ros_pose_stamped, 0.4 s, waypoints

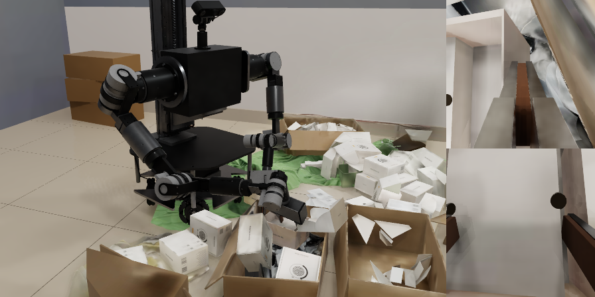R 606 -93 164, -13 52 -84, 99 9 -10, 66. L 485 -96 168, 28 -47 -84, -96 -8 -28, 0. Base. Camera 1302 -1250 947, -62 70 -34, 75 66 0
right_pose: {position: {x: 0.6063, y: -0.0929, z: 0.1637}, orientation: {x: -0.657, y: -0.700, z: -0.150, w: 0.235}}
right_gripper: {position: 0.0659}
left_pose: {position: {x: 0.4854, y: -0.0957, z: 0.1681}, orientation: {x: 0.681, y: -0.674, z: 0.277, w: 0.072}}
left_gripper: {position: 0.0000}
base: {forward: 0.0000, left: 0.0000, turn_left: 0.000}

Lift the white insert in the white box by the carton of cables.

right_pose: {position: {x: 0.5958, y: -0.0940, z: 0.1807}, orientation: {x: -0.656, y: -0.702, z: -0.151, w: 0.234}}
right_gripper: {position: 0.0664}
left_pose: {position: {x: 0.4891, y: -0.0956, z: 0.1666}, orientation: {x: 0.681, y: -0.674, z: 0.277, w: 0.074}}
base: {forward: 0.0000, left: 0.0000, turn_left: -0.001}
